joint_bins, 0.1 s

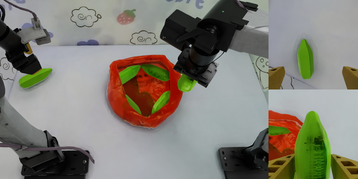R joints 50 95 84 -79 16 87, 224 -108 168, 20 -16 -97, -60 -80 1, 48. L joints 22 102 84 -73 13 80, 312 399 131, 7 -21 -98, -84 -54 6, 85. Camera -68 85 644, 46 -3 -89, -2 -100 3

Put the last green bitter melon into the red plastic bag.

128 128 128 128 128 128 100 129 129 127 130 129 130 229
